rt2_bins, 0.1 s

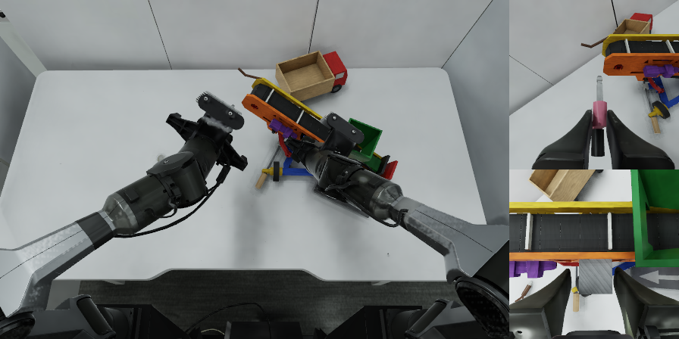R 349 -110 142, 59 7 -81, -40 -84 -37, 47. L 350 80 248, 75 -12 -65, -44 -83 -34, 16. Camera 2 -3 847, 40 2 -92, 1 -100 -2

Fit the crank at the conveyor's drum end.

0 128 128 128 127 127 128 159 128 128 128 128 128 128 255
